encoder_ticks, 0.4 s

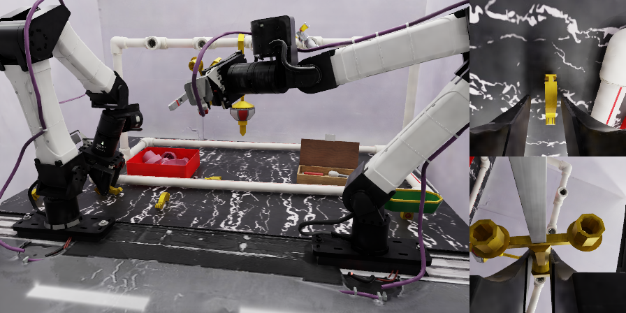R joints 77 54 37 11 17 -104, 157 13 316, 50 86 -10, -20 23 95, 20. L joints -9 80 38 -54 -24 -108, 185 313 24, -3 40 -91, 99 13 3, 38. Camera -589 -155 383, 94 15 -31, 16 -99 0
2924,2660,2467,2175,2239,860,20,1946,2954,2481,1432,1778,824,38

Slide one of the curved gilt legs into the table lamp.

2924,2660,2467,2175,2239,860,6,1954,2983,2499,1428,1771,832,38
